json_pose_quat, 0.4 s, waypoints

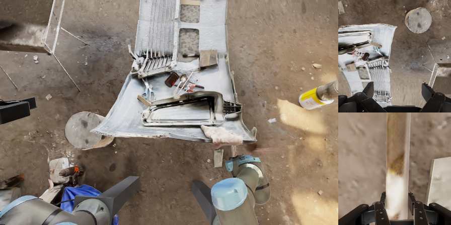R 257 -592 72, 0 0 -100, -3 100 0, 42. L 373 333 1332, 47 -2 -88, 2 100 -1, 88. Camera 286 -15 1715, 21 1 -98, 7 -100 0
{"right": {"position": [0.257, -0.592, 0.072], "rotation": [0.002, -0.014, 1.000, 0.002], "gripper": 0.042}, "left": {"position": [0.373, 0.333, 1.332], "rotation": [0.241, 0.010, 0.971, -0.006], "gripper": 0.088}}

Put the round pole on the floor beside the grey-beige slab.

{"right": {"position": [0.237, -0.566, 0.058], "rotation": [-0.002, 0.000, 1.000, 0.002], "gripper": 0.002}}
